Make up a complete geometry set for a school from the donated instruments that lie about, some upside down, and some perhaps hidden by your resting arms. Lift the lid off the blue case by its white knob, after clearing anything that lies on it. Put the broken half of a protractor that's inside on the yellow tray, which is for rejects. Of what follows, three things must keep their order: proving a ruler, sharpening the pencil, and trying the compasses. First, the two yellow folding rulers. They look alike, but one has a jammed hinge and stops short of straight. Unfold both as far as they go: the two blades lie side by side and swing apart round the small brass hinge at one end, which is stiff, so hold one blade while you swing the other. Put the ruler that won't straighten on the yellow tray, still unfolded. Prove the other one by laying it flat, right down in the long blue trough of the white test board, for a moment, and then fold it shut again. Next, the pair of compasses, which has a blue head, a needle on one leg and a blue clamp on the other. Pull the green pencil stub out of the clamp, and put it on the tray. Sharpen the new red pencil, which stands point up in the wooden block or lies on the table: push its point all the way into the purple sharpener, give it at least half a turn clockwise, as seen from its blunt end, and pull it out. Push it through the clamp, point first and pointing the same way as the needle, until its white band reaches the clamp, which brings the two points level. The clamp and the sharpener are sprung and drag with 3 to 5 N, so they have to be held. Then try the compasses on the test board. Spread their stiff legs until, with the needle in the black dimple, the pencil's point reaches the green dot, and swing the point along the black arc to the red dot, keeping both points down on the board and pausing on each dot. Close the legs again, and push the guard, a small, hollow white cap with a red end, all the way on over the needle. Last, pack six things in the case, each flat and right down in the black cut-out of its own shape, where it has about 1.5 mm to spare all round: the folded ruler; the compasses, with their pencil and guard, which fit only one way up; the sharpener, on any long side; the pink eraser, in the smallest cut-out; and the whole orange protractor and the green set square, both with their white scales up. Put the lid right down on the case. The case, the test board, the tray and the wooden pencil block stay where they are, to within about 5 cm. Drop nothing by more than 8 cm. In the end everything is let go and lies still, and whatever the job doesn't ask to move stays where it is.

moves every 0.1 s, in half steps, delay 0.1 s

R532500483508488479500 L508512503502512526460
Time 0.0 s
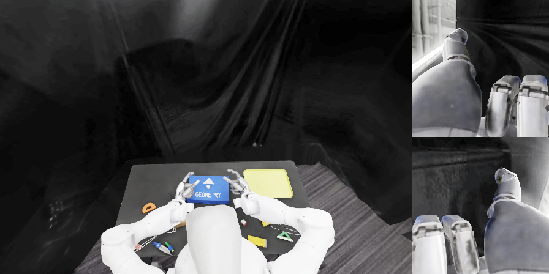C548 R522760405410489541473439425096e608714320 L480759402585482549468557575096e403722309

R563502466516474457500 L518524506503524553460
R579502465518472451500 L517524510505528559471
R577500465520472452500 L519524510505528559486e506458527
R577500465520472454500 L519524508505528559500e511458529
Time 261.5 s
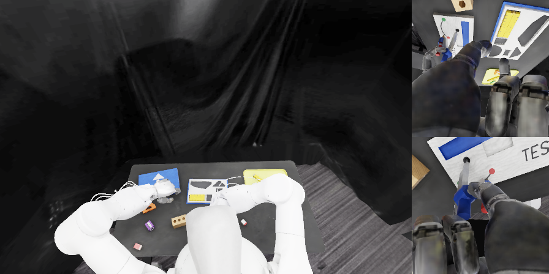C548 R490781347484596523590504544018e569678342 L451753374515597519557476578022e407652304

R510502505500476500490e468480499
R508504505500476500490e460476498
R506504505502474498490
R507502507502474498490
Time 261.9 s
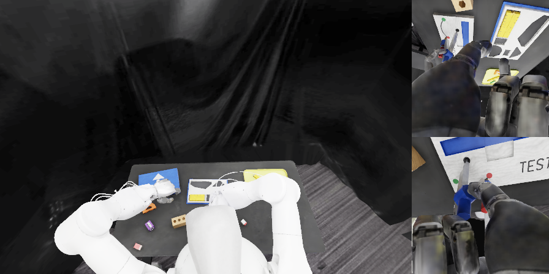C548 R491781347480596519579505561018e564675342 L451753374515597519557476578022e407652304

R507502507500474498490
R508504505500474498490
R506504505502486498490e482496498
R504504502e488492499
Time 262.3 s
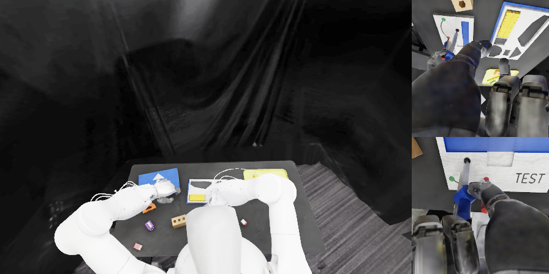C548 R491781348477596515568505574018e561676342 L451753374515597519557476578022e407652304

R504504502
R506504503
R506504503
R504504502
R504504502
R506504503
R506504503
R504504502
R504504502
R506504503
R506504501
R504504500
R504504502
R506504503
R506504503
R504504502
R504504502
R506504503
R506504501
R504490500 L500500500500500500540
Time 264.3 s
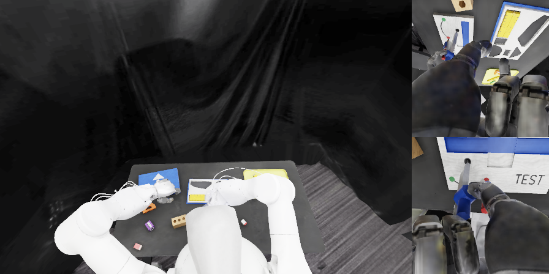C548 R491780348476596516567504574018e559675342 L451753374515597519557476578022e407652304

R504478502 L500500500500500500540
R484462482487512507490 L500500500500500500537
R465452463473522512490 L500500500500500500523
R449460447460530517490 L500500500500500500510
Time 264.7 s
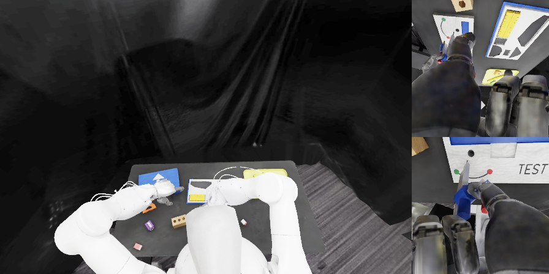C548 R489775345475596510571511569018e561673342 L451753374515597519557476578075e407652304

R434472434450538522490
R435470440446540521490
R442462451446540519490e535558507
R447458463444540517490e542564504
